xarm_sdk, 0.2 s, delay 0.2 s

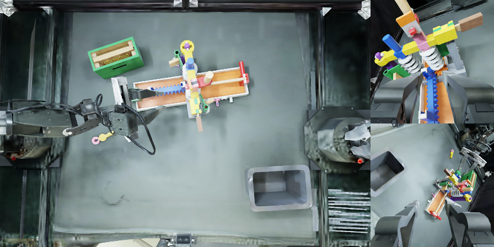R -7 -294 336, -1 68 -73, 57 61 56, 40. L 95 60 150, 29 -87 -39, -91 -12 -41, 26. Camera -5 -7 717, 7 1 -100, 1 -100 0
right.set_servo_cartesian([-7.1, -294.0, 336.2, 142.7, -23.1, 153.5])
right.set_gripper_position(536)
left.set_servo_cartesian([94.9, 59.9, 149.7, -134.1, -55.5, -123.0])
left.set_gripper_position(351)

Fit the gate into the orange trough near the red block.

right.set_servo_cartesian([-7.4, -294.0, 336.4, 142.7, -23.0, 153.5])
right.set_gripper_position(541)
left.set_servo_cartesian([64.6, 67.6, 153.6, -130.7, -42.9, -139.0])
left.set_gripper_position(428)
